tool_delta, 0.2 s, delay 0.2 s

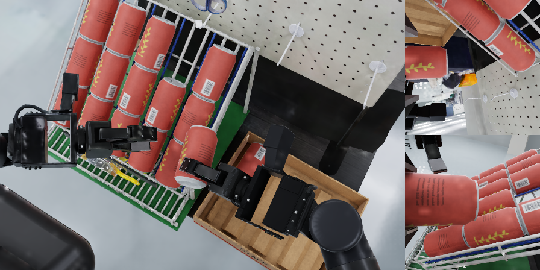R -13 804 282, -70 53 48, 57 82 -8, 64. L -100 768 334, 96 26 14, 28 -95 -15, 71. Camera 1111, 0 91 41, 100 0 0

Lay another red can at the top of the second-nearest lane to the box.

R495466516514497502460 L497501499498500497499
